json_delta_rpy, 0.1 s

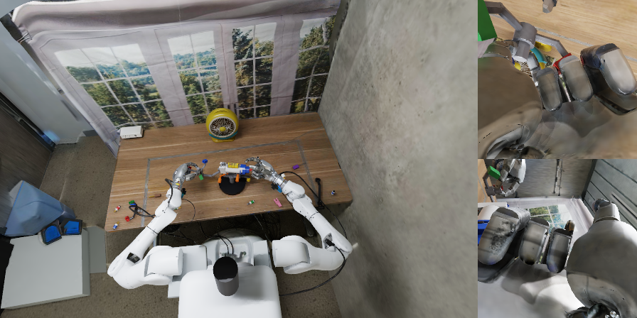R 484 -121 324, -14 87 48, -85 -35 40, 37, tips -39 -142 239, -37 -189 239, -11 -149 138, 8 -150 135, 27 -154 126. L 573 160 168, 37 -68 -63, 84 54 -8, 15, tips -50 155 230, -50 179 231, -27 152 133, -6 155 129, 17 164 122. Camera -182 -35 1406, 55 -3 -84, -7 -100 -1

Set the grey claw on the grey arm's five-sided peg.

{"right": {"grip": 0.42}, "left": {"position": {"x": 3.1, "y": 1.3, "z": -6.1}, "rotation": {"roll": 1.7, "pitch": 0.8, "yaw": 0.3}, "grip": 0.00}}
